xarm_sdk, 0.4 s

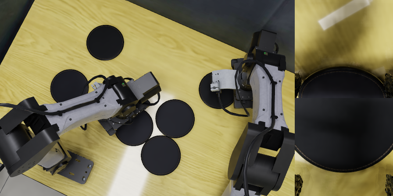R 394 -168 24, 1 -1 -100, 91 41 1, 94. L 191 109 14, -2 2 -100, 88 -47 -2, 94. Camera 62 -20 1059, 19 8 -98, 40 -92 0
right.set_servo_cartesian([394.5, -168.0, 23.5, 179.6, 0.6, 113.9])
right.set_gripper_position(850)
left.set_servo_cartesian([191.5, 108.7, 14.4, -178.6, -0.2, 62.3])
left.set_gripper_position(850)

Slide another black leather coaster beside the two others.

right.set_servo_cartesian([394.6, -168.0, 23.6, 179.5, 0.6, 113.9])
left.set_servo_cartesian([195.4, 106.4, 14.9, -180.5, 0.0, 62.8])
